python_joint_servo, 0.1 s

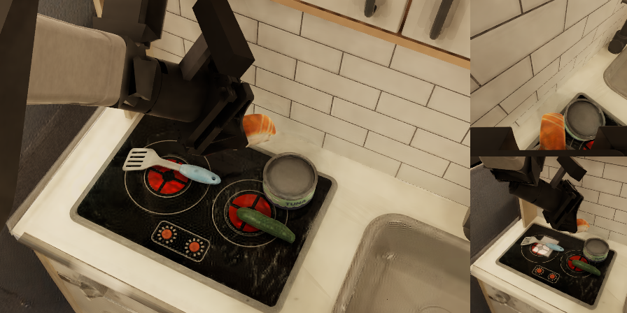R joints 14 123 71 -6 45 46, 462 17 68, 54 -59 -60, -72 -69 3, 25. Camera 100 -160 658, 48 23 -85, 44 -90 0
arm.servo_j([0.249, 2.140, 1.236, -0.101, 0.780, 0.802])
arm.gripper.move(0.025)

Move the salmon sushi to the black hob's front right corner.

arm.servo_j([0.248, 2.136, 1.224, -0.094, 0.779, 0.800])
arm.gripper.move(0.020)
